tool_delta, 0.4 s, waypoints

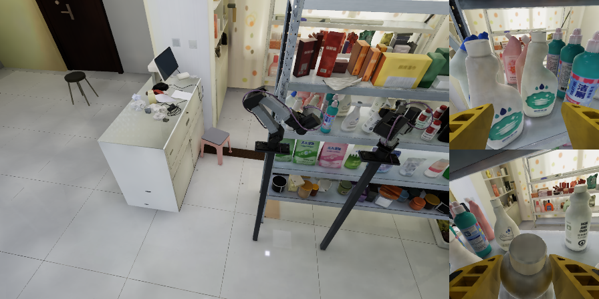R 975 846 1242, -21 6 98, 96 19 19, 47. L 488 853 1200, 39 9 92, 92 2 -39, 72. Camera 1031, 0 69 72, 100 0 0

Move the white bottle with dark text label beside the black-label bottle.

R492493480503496512478 L500500500500500500501
